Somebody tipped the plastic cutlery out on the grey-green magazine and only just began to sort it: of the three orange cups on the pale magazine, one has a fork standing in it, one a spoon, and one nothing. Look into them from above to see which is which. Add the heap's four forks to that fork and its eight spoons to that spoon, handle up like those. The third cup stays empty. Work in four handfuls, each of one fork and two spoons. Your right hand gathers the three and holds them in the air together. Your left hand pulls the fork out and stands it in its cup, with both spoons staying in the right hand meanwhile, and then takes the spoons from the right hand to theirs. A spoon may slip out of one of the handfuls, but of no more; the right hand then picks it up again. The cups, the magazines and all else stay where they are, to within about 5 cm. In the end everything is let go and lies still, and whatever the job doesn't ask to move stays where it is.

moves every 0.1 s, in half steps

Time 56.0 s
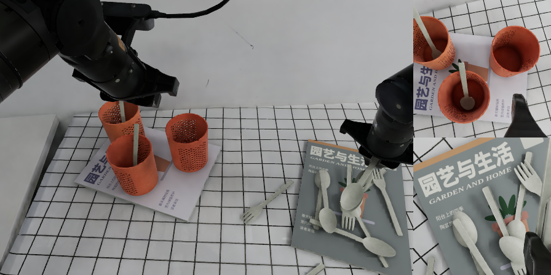C548 R574614337523594523575498434009 L472577343513585550597500474027

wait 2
R500450502510500501492
R500400502520500501492
R492372502528500502492
R484368499528500502492
R450422495512474509492
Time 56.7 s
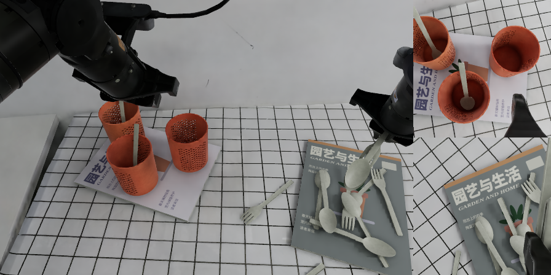C548 R571595338521590539576510436009 L472577343513585550597500474027

R418470493495448516492
R384510489487426519492
R358526488487418523492
R346526487495414526492
R345526483498414528492
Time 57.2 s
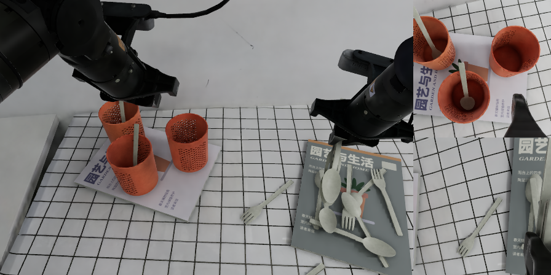C548 R548596335489593535596520479009 L472577343513585550597500474027

R343520477504416530492
R343516473508418531492
R344508469516420533492
R346500469522422535492
R346492469530426536492 L504510458497506480500
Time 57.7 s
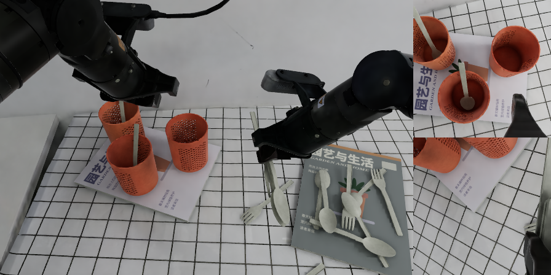C548 R516598329450583526584539537009 L473577342514586550596500474027

R347486471538430538492 L509522414492514457500
R353482476548438537492 L512524391497514440500
R359480480554444537492 L514516391504508432500
R376486489558456529492 L507512404510494432500
R392494496563466524492 L499512416514484435500
